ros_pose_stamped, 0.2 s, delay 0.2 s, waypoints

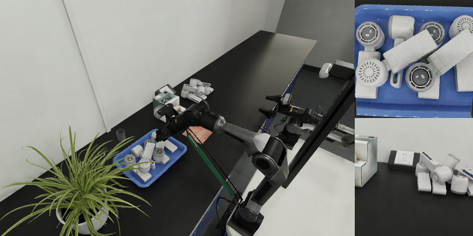R 179 -284 187, 100 7 -3, 7 -98 16, 97. L 411 304 256, 62 0 -78, -1 -100 -1, 81. Camera 0 741 842, 48 -60 -64, -78 -62 0
right_pose: {position: {x: 0.1793, y: -0.2837, z: 0.1875}, orientation: {x: 0.713, y: 0.083, z: 0.695, w: 0.032}}
right_gripper: {position: 0.0970}
left_pose: {position: {x: 0.4107, y: 0.3040, z: 0.2565}, orientation: {x: -0.944, y: 0.005, z: -0.330, w: 0.004}}
left_gripper: {position: 0.0812}

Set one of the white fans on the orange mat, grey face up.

left_pose: {position: {x: 0.4192, y: 0.3005, z: 0.2734}, orientation: {x: -0.939, y: 0.004, z: -0.344, w: 0.000}}
left_gripper: {position: 0.0803}
